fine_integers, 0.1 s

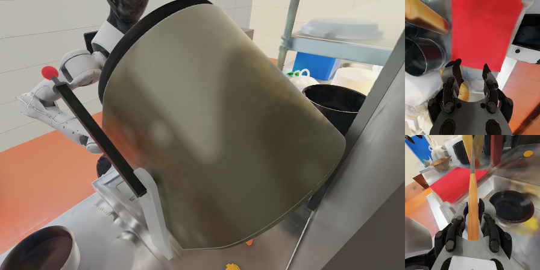R 259 -144 238, 63 76 -18, 72 -65 -24, 22. L 310 328 378, 28 -37 -89, -95 -24 -20, 45. Camera 919 -544 846, -52 60 -60, 76 65 0
25934,-14356,23757,-18958,-6223,-14082,2242,31021,32759,37783,22833,-18605,7058,4494

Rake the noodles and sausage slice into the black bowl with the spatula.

26186,-15512,23653,-19002,-4392,-13182,0,31007,32717,37846,22815,-18634,7082,4592
